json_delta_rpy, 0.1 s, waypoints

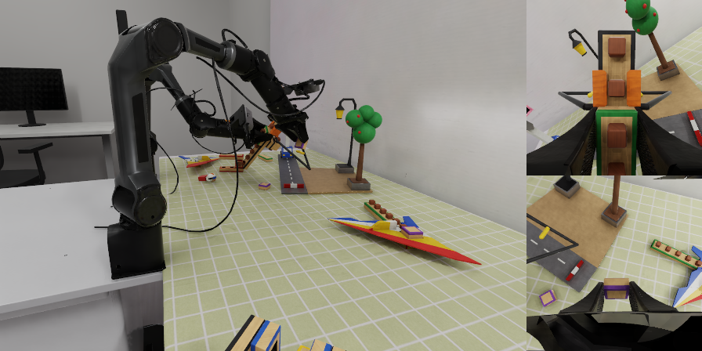R 411 -135 195, 61 8 -79, 21 -98 6, 30. L 395 59 179, 99 -7 -15, -14 -81 -57, 31. Camera 32 -842 319, 35 89 -28, 93 -36 1

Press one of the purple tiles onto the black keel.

{"right": {"position": {"x": -27.2, "y": 62.2, "z": 37.4}, "rotation": {"roll": 23.3, "pitch": 3.0, "yaw": -13.8}, "grip": 0.00}, "left": {"position": {"x": -0.1, "y": 0.3, "z": 4.7}, "rotation": {"roll": 0.4, "pitch": -0.9, "yaw": -0.5}, "grip": 0.00}}
